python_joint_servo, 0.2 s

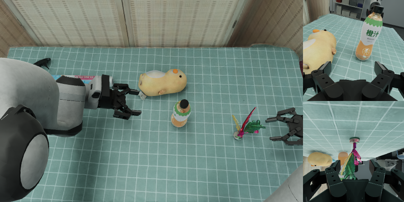R joints -31 41 -27 -109 43 79 -36, 329 -495 93, 1 91 -42, -100 2 0, 58. L joints -19 23 12 -135 -89 111 99, 454 1 113, 0 -91 -41, -98 -8 18, 85. Camera 140 -45 880, 38 -1 -92, -4 -100 -1
right.servo_j([-0.533, 0.715, -0.479, -1.902, 0.753, 1.372, -0.634])
right.gripper.move(0.058)
left.servo_j([-0.328, 0.403, 0.217, -2.351, -1.546, 1.930, 1.726])
left.gripper.move(0.085)

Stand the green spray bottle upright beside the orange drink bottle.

left.servo_j([-0.315, 0.369, 0.252, -2.358, -1.491, 1.976, 1.611])
